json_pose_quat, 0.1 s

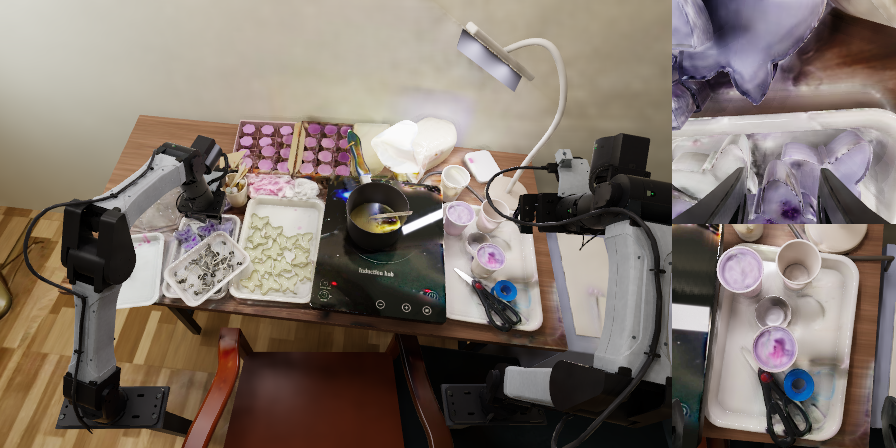R 278 -445 301, 47 -1 -88, -2 -100 0, 98. L 435 253 44, 4 -2 -100, -11 -99 1, 36. Camera -119 -38 916, 53 -3 -85, -1 -100 3
{"right": {"position": [0.278, -0.445, 0.301], "rotation": [0.001, 0.970, -0.008, 0.244], "gripper": 0.098}, "left": {"position": [0.435, 0.253, 0.044], "rotation": [0.008, 0.998, -0.054, 0.021], "gripper": 0.036}}

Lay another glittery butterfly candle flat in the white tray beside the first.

{"left": {"position": [0.426, 0.257, 0.031], "rotation": [-0.003, 0.999, -0.049, 0.002], "gripper": 0.011}}
